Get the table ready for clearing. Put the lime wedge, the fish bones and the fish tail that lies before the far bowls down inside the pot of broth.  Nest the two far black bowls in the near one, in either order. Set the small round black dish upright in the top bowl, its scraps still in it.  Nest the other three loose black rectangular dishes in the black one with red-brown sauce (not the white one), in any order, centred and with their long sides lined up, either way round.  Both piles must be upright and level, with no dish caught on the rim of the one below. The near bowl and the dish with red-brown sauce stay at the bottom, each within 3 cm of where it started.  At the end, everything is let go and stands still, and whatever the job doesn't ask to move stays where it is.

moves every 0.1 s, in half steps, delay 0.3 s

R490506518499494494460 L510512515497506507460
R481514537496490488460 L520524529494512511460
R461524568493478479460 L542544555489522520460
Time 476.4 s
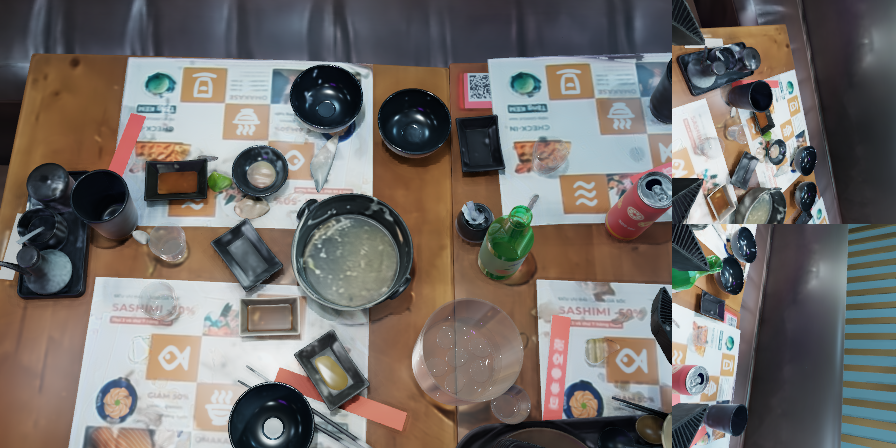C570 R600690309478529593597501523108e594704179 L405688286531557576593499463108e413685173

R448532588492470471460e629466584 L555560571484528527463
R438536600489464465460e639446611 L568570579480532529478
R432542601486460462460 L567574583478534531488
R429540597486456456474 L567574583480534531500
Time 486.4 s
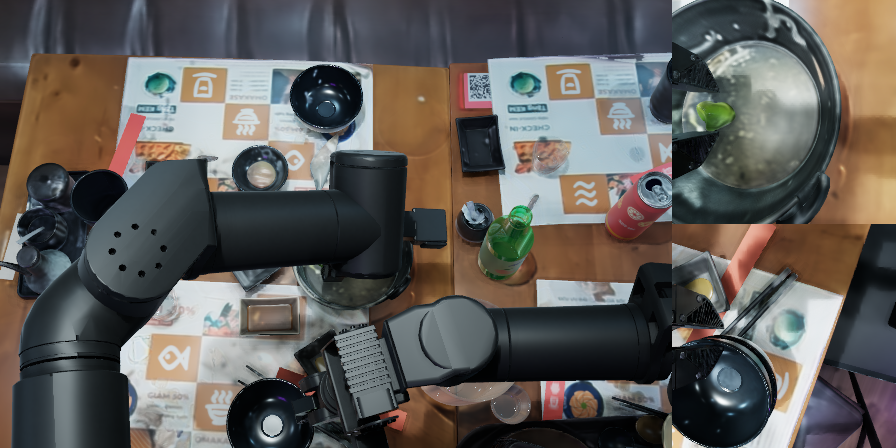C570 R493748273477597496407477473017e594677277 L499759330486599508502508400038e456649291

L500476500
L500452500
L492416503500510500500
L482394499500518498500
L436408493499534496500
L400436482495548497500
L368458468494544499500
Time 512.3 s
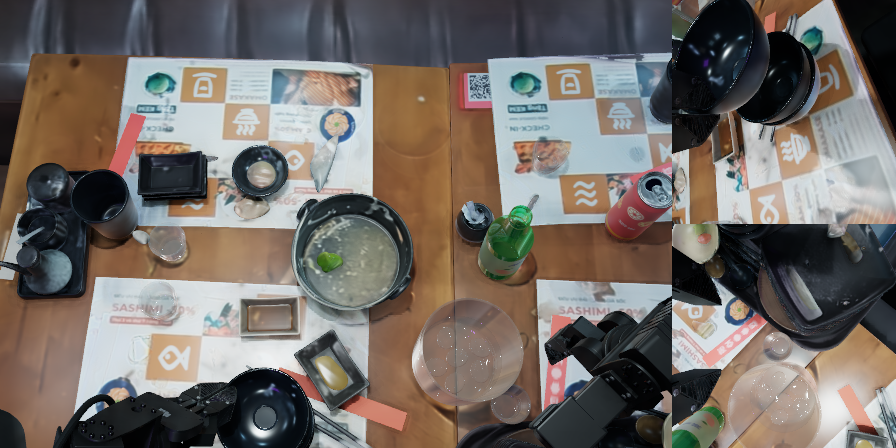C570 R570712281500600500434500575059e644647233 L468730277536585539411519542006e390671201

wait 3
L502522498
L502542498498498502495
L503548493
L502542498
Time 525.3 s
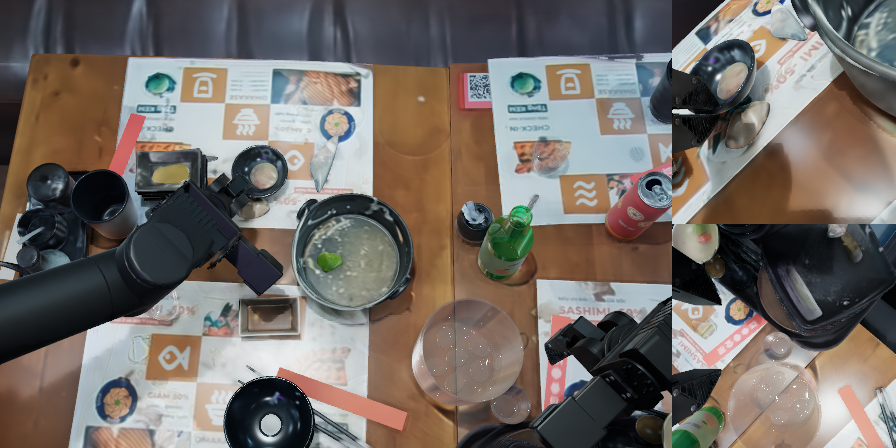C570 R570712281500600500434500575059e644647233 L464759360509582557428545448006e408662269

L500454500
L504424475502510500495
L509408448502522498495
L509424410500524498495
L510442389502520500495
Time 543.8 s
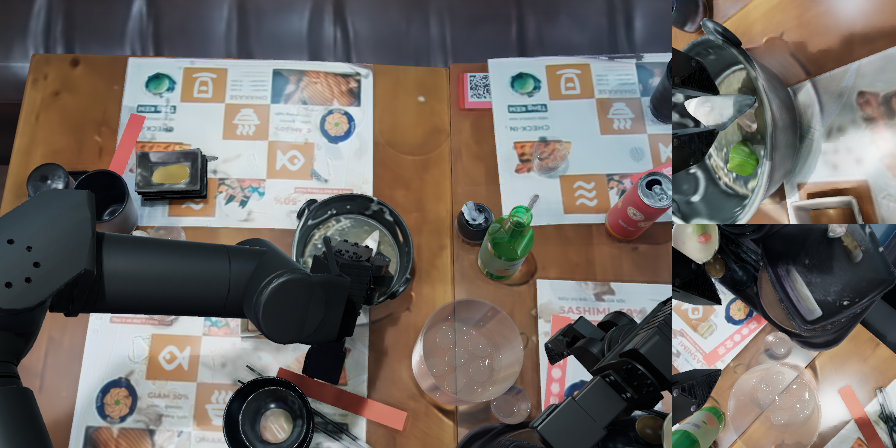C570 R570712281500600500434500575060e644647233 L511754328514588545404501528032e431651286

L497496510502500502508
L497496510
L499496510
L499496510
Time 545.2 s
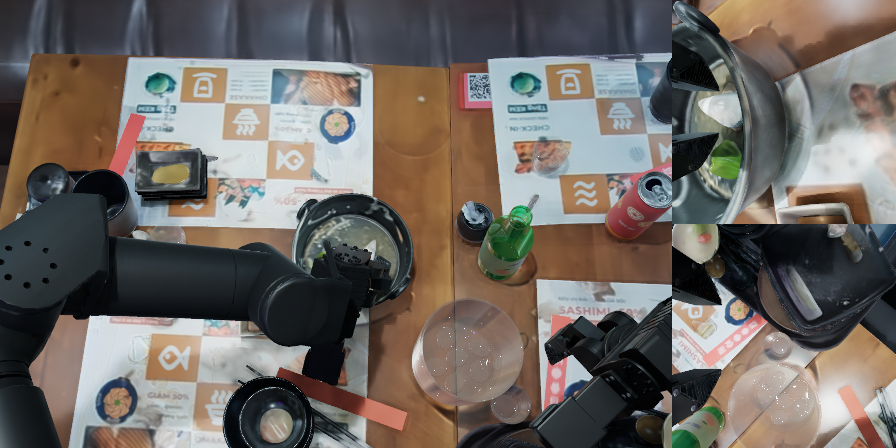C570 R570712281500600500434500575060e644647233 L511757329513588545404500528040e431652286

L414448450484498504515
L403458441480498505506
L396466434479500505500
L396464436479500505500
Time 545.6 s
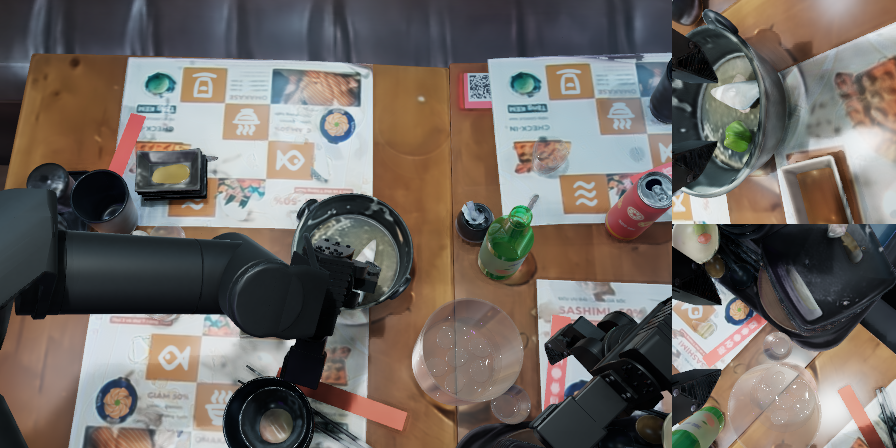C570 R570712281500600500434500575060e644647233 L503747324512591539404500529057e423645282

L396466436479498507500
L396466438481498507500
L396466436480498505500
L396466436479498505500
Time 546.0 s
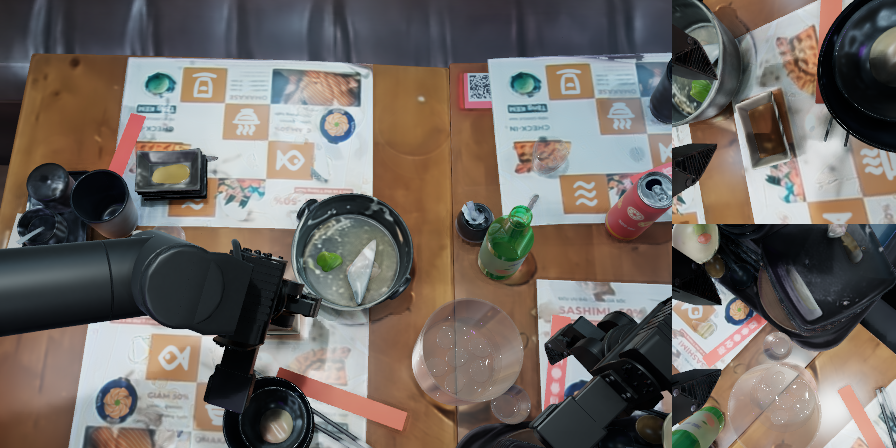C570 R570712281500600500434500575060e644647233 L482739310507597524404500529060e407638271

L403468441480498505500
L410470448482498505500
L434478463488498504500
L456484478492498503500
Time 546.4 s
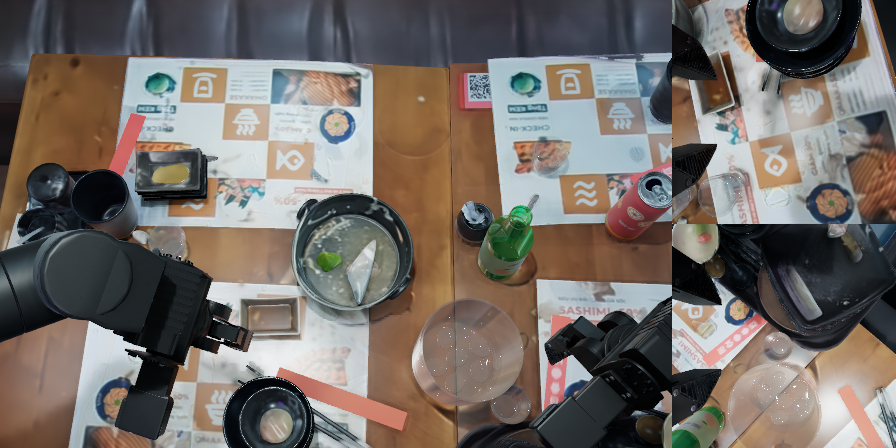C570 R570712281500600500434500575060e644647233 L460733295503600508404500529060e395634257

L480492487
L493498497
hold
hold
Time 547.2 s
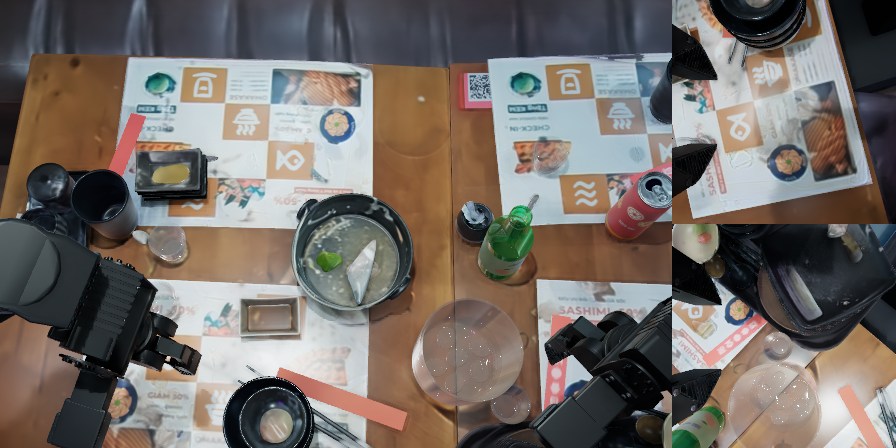C570 R570712281500600500434500575060e644647233 L448729288500600500404500528060e390634248

hold
hold
hold
hold
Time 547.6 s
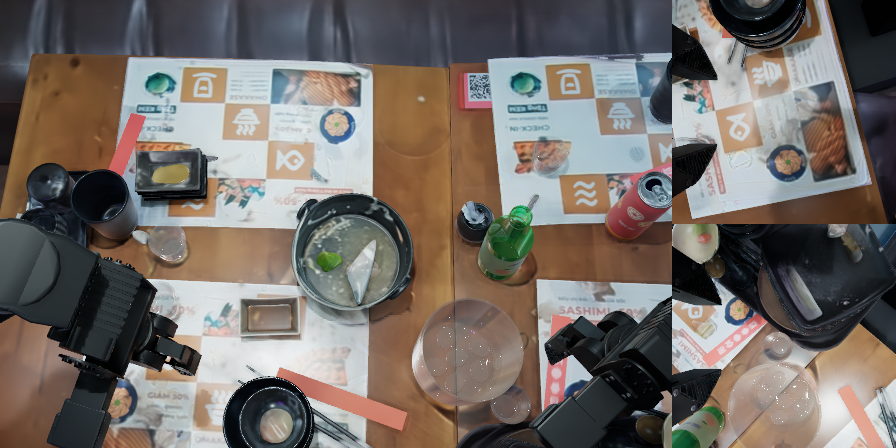C570 R570712281500600500434500575060e644647233 L448729288500600500404500528060e390634248

hold
hold
hold
hold
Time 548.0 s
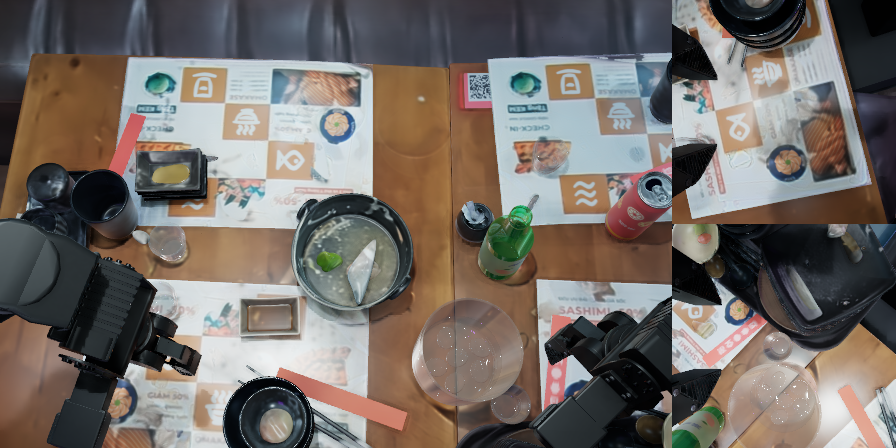C570 R570712281500600500434500575060e644647233 L448729288500600500404500528060e390635248

done
